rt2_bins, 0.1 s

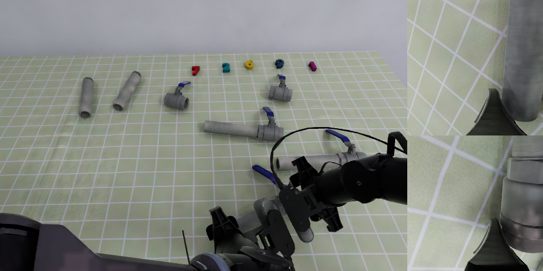R 271 -157 24, 34 18 -92, 84 39 38, 43. L 188 7 30, 51 14 -85, -77 -37 -52, 42. Camera 32 38 551, 62 0 -78, -2 -100 -2

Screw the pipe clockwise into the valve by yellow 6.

0 128 128 128 128 128 128 177 129 130 129 115 156 126 112
